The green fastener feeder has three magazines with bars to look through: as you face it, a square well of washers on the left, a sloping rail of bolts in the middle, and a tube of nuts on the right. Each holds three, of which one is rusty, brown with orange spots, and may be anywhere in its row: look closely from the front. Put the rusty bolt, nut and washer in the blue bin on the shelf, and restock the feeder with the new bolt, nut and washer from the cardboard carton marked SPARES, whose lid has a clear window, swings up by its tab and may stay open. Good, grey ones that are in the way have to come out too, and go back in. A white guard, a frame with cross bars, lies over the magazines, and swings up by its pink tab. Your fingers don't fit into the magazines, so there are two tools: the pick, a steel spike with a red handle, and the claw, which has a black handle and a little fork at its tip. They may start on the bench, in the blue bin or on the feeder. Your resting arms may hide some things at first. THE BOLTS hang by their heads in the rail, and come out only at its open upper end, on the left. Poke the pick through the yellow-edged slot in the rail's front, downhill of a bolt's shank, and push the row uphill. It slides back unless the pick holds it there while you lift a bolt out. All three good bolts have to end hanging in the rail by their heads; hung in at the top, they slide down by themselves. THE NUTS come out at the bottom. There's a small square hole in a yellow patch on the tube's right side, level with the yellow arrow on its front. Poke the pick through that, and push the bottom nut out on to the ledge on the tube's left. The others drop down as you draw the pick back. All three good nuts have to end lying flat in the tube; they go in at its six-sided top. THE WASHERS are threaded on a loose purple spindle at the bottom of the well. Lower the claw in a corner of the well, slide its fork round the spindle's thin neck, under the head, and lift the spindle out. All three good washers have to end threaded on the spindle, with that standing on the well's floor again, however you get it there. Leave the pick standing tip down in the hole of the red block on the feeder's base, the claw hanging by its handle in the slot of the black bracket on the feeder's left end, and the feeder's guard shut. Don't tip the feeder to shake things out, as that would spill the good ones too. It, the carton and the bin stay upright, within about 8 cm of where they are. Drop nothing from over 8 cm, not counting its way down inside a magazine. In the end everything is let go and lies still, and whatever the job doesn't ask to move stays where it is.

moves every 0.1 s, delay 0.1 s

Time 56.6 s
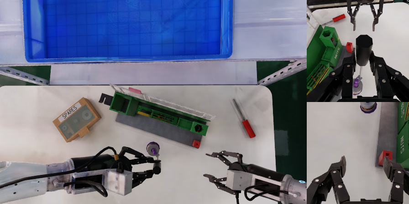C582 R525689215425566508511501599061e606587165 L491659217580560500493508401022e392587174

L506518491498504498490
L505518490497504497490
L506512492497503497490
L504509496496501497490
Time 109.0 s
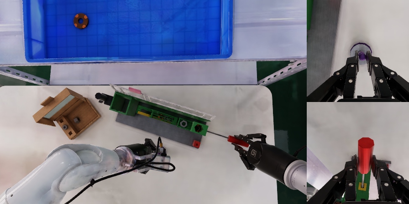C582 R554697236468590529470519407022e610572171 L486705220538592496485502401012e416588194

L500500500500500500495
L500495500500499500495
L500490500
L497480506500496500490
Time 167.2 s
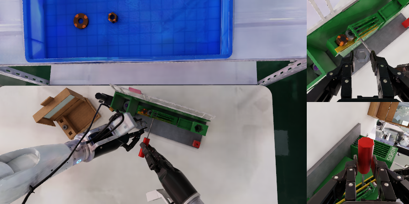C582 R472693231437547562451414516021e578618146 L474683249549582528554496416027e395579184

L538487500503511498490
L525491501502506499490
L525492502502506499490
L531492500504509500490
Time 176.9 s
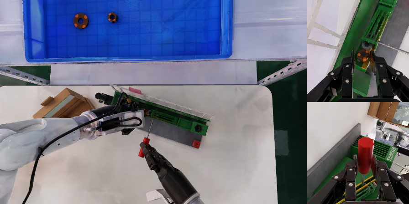C582 R472693231437547562451414516021e578618146 L474685261548585523508522403022e408578195

L501501500500500500486
L501501500501501500491
L501501500500500500491
L503497499500500500491
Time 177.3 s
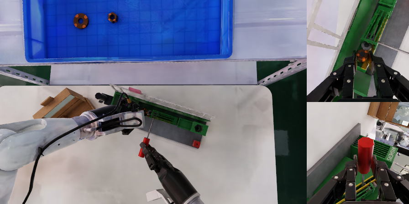C582 R472693231437547562451414516021e578618146 L474685261548585523508522403019e408578194

L504494499
L508486498
L511481497
L512472498
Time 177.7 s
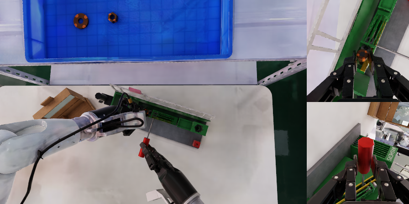C582 R472693231437547562451414516021e578618146 L477681260548585523509522403019e407576195

L510468499
L498462505502499501490
L485460510503498501490
L470459516504496501490
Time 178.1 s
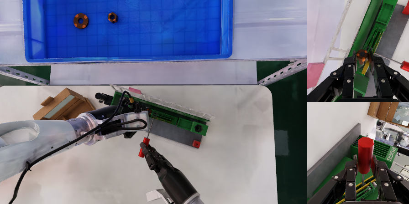C582 R472693231437547562451414516021e578618146 L478668260548585524509522403019e404570195

L463458519505495500490
L463455519506494501490
L465453518505494501490
L470449518506495501490
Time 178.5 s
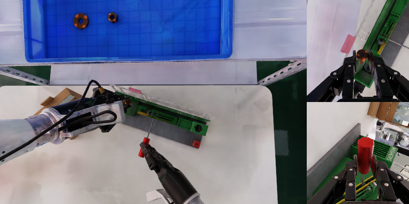C582 R472693231437547562451414516021e578618146 L465652267545583532516528405019e396561192

L470447518506494501490
L471447517507493502490
L471447518507493502490
L472448520508494502490
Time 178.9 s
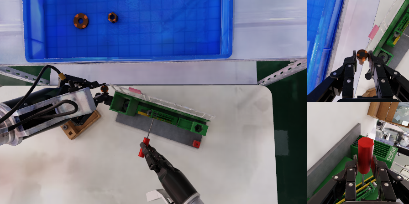C582 R472693231437547562451414516021e578618146 L454632274540581542524535410019e392552188

L472449522509493501490
L471457529510491502490
L471464536511490503490
L477479536510492503490e503502503
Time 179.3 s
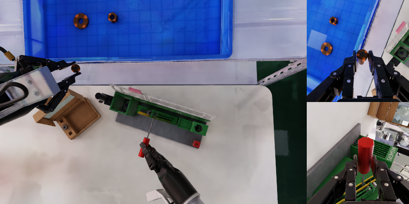C582 R472693231437547562451414516021e578618146 L441613287531575559535548420019e389546185

L481491533508493503490e504507506
L484501531506494503490
L493501520504497502490
L492504520504496502490
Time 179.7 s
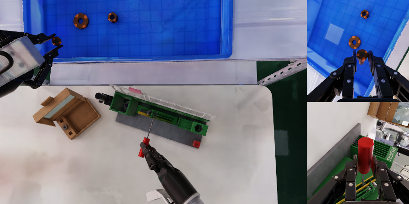C582 R472693231437547562451414516021e578618146 L434610298524570567539557427019e390548186

L487508527506494502490
L486510531507494503490
L492509519504497502490
L492509520505497502490
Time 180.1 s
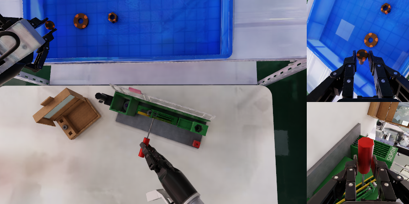C582 R472693231437547562451414516021e578618146 L429611309516565575543563436019e392551188

L486509527507494502490
L484513530507494503490
L492511519504497502490
L493513519504497502490
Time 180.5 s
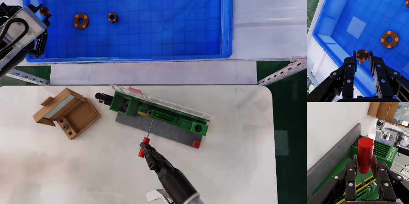C582 R472693231437547562451414516021e578618146 L423614319509558581546570445019e394556190

L489515525506496502490
L489520525505496502490
L495522518503498501490
L501520514
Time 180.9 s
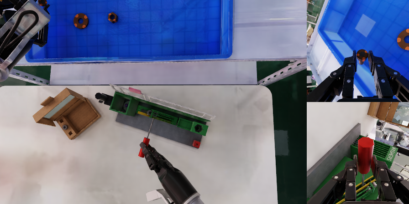C582 R472693231437547562451414516021e578618146 L418619328503552585548574453019e397561192

L502517511
L502513509
L502511507
L502508505
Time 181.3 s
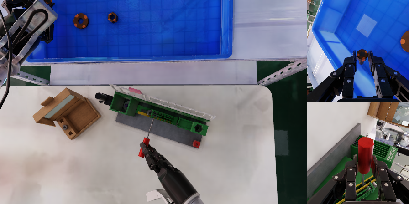C582 R472693231437547562451414516021e578618146 L417624333503551586548575454019e401565194

L502508504
L503507504e506508503
L503508504
L503509504
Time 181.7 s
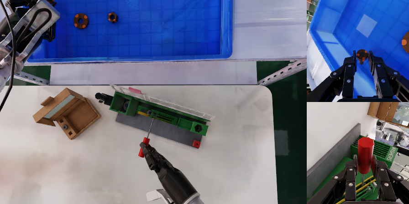C582 R472693231437547562451414516021e578618146 L417627335503551586548575454019e403566196

L503508503
L503503502
L503502501
L502501501
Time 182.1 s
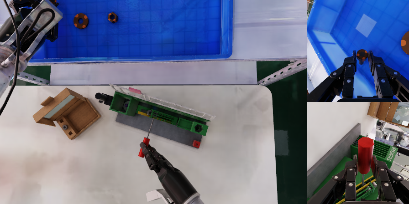C582 R472693231437547562451414516021e578618146 L417629335503551586548575454019e404567196

L503501501
L503501500
L502500500
L502500500
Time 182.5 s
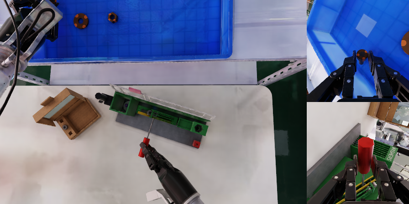C582 R472693231437547562451414516021e578618146 L418629335503551586548575454019e404567196

hold
hold
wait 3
R499500496 L501501500501500500517
R498500492 L501501500501499500517
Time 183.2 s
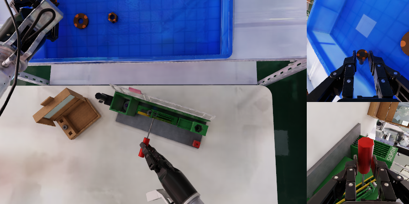C582 R472693230437547562451414516021e578618145 L418629335503551586548575454020e404567196

R496500485499500501490 L500501500500500500513
R495501480498500502490
R497502482495500505490
R500502486492500507490
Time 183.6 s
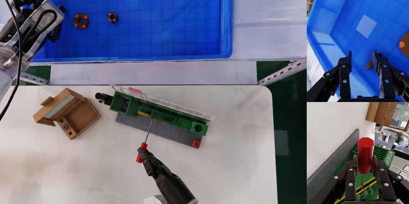C582 R469692225435547561454413518021e579618143 L418629335503551586548575454034e404568196

R507502491491501507490 L499493495
R509500494490503509490 L500485490
R510498496491503508490 L497477483499499500500
R511498498493503506490 L494473477498498498500
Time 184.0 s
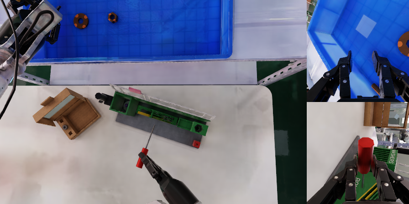C582 R470692221431546556468411533021e583616144 L419626332503551586548574454034e401566194

R511498500494503506490 L493474478
R510497500494503506490 L490480475497498495506
R512497501494503506490 L487486469495497492506
R513496502494504507490 L484485467494497491500
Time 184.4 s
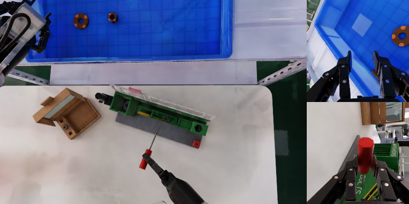C582 R474690220429544555479412543021e587613147 L417618322504555583553569451037e394561190

R509499501497502503490 L488489480497498495500
R509498502497502503490 L488492480497497495500
R510496502494503505490 L489496471495497492500
R514496504494503505490 L483494465494496491500
